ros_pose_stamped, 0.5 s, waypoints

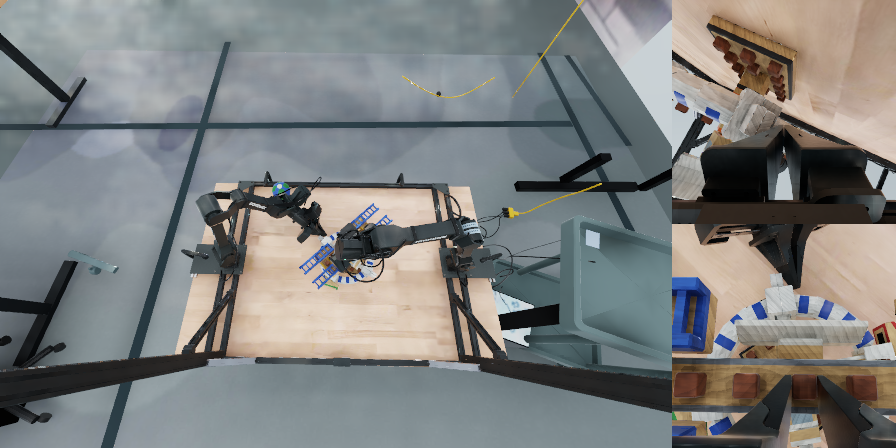R 6 -16 205, 36 35 -87, 70 -72 0, 13. L 101 79 79, -42 -77 -48, 87 -20 -44, 0. Camera -290 22 1046, 41 1 -91, 2 -100 0
right_pose: {position: {x: 0.0063, y: -0.0158, z: 0.2053}, orientation: {x: -0.896, y: -0.362, z: -0.239, w: 0.098}}
right_gripper: {position: 0.0134}
left_pose: {position: {x: 0.1007, y: 0.0789, z: 0.0786}, orientation: {x: 0.600, y: 0.616, z: -0.492, w: 0.137}}
left_gripper: {position: 0.0000}

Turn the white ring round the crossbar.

right_gripper: {position: 0.0000}
left_pose: {position: {x: 0.0520, y: 0.1063, z: 0.0775}, orientation: {x: 0.539, y: 0.669, z: -0.477, w: 0.184}}
